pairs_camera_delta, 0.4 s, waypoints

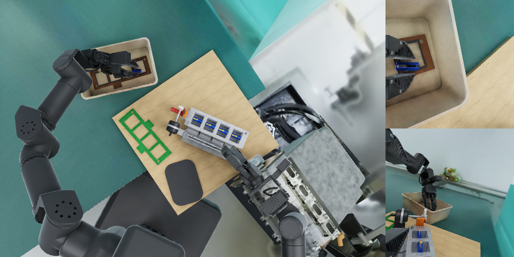R 111 56 1267, -63 -73 27, 34 5 94, 100. L -235 -236 1501, 54 5 84, -1 100 -5, 26. Camera 1532, 0 -5 -100

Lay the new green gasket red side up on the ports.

R: grip=+1 | L: position x=+0 y=+1 z=+0 rotation rx=+0.0 ry=+0.0 rz=+0.0 grip=+5
